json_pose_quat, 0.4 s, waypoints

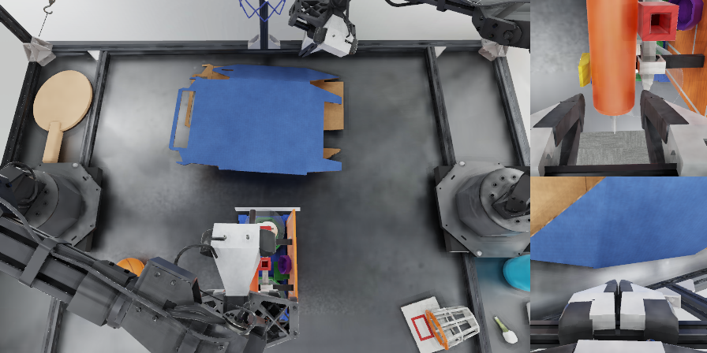R 380 -87 50, -8 40 -91, 10 91 39, 0. L -178 34 160, 9 -2 -100, 0 -100 2, 42. Camera -127 0 688, 29 1 -96, 0 -100 -1
{"right": {"position": [0.380, -0.087, 0.050], "rotation": [0.050, -0.043, -0.977, -0.202], "gripper": 0.000}, "left": {"position": [-0.178, 0.034, 0.160], "rotation": [0.010, 0.999, 0.000, 0.043], "gripper": 0.042}}

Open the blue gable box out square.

{"right": {"position": [0.380, -0.087, 0.049]}, "left": {"position": [-0.178, 0.033, 0.191], "rotation": [0.009, 0.999, 0.001, 0.044], "gripper": 0.056}}
